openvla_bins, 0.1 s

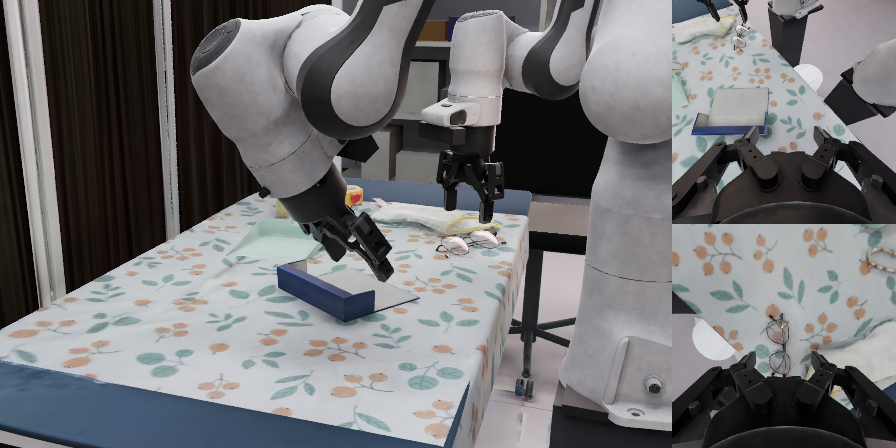R 225 -19 1282, -1 96 27, -50 -24 83, 85. L 31 48 922, 46 69 56, 60 23 -77, 85. Camera 406, 0 -96 -28

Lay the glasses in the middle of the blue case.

128 128 128 128 128 128 255 128 128 128 128 128 128 255
